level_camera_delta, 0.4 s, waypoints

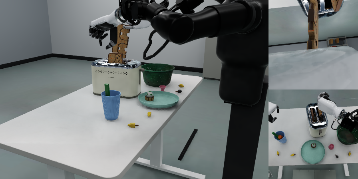R -52 97 1340, -80 49 35, -46 -10 -88, 10, tips -45 126 182, -48 161 201, -49 123 148, -68 130 137, -88 137 128. L -123 152 1042, -6 94 33, -69 -28 66, 31, tips 36 111 189, 39 178 200, 43 125 148, 65 130 141, 85 134 133. Camera 403, 0 31 95, 100 0 0

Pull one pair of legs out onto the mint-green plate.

R485436508478505491490i500500500 L536460592480524542506t500501500i500500500
